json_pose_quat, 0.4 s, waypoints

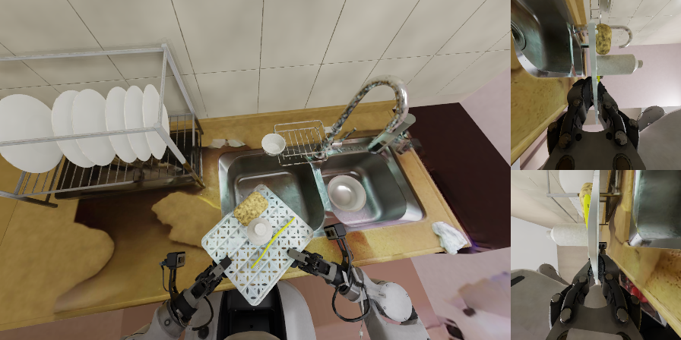R 232 -93 106, 45 89 3, 2 2 -100, 6. L 216 74 105, 69 -72 1, -1 1 100, 6. Camera 235 13 637, 41 -4 -91, -3 -100 3
{"right": {"position": [0.232, -0.093, 0.106], "rotation": [0.698, -0.678, 0.157, -0.166], "gripper": 0.006}, "left": {"position": [0.216, 0.074, 0.105], "rotation": [0.659, 0.654, 0.261, 0.265], "gripper": 0.006}}

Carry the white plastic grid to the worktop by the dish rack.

{"right": {"position": [0.233, -0.093, 0.107], "rotation": [0.701, -0.676, 0.158, -0.161], "gripper": 0.036}, "left": {"rotation": [0.659, 0.654, 0.261, 0.264], "gripper": 0.000}}
